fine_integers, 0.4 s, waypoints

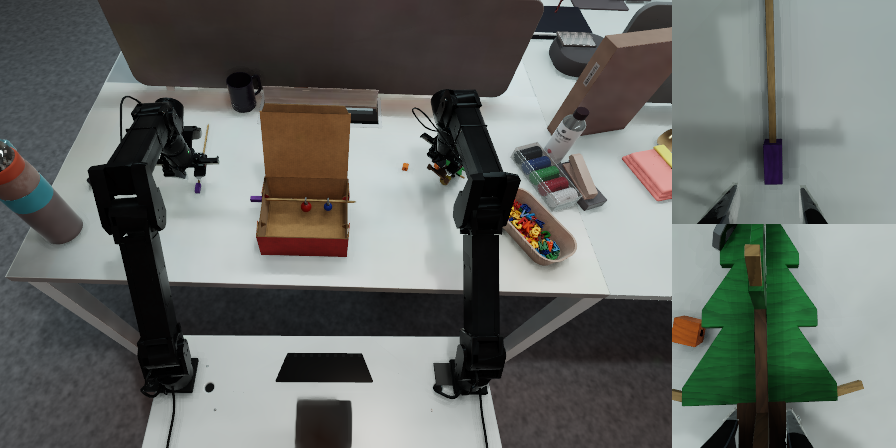R 512 -314 64, 11 -22 -97, -77 -64 6, 22. L 480 351 55, 20 0 -98, 5 -100 1, 30. Camera -182 -1 871, 54 -2 -84, 0 -100 3
51246,-31427,6354,26920,-12504,2906,2162,47974,35121,5474,31240,725,3125,2979

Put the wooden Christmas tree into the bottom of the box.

51368,-31420,6693,26904,-12522,3103,864,47984,35133,5496,31235,734,3131,2996
